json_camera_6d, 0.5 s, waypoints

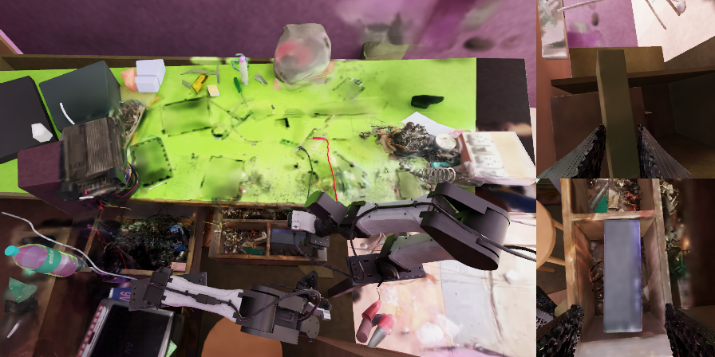R 115 172 884, -43 34 84, 12 -90 42, 67. L 151 334 947, 53 -57 63, -15 67 73, 28. Camera 839, -2 -46 -89
{"right": {"position": [0.115, 0.172, 0.884], "rotation": [-0.896, -0.279, -0.347, 0.116, -0.899, 0.422], "gripper": 0.067}, "left": {"position": [0.151, 0.334, 0.947], "rotation": [0.836, 0.481, -0.265, -0.155, 0.669, 0.727], "gripper": 0.028}}

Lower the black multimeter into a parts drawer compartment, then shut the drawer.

{"right": {"position": [0.154, 0.154, 0.808], "rotation": [-0.967, -0.191, -0.167, 0.100, -0.892, 0.441], "gripper": 0.080}, "left": {"position": [0.154, 0.311, 0.957], "rotation": [0.836, 0.483, -0.259, -0.159, 0.667, 0.728], "gripper": 0.000}}
